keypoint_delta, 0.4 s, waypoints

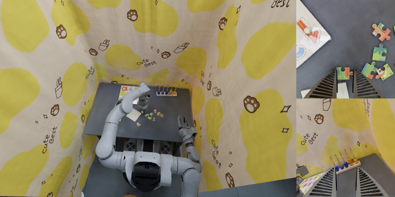R 310 1171 563, -8 17 98, 91 41 0, 47. L -20 1368 726, 0 100 0, 71 0 -71, 36. Camera 1384, 2 84 54, 100 -2 0

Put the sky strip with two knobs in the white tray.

R500500500496498500504502500 L495489499496499501504499496
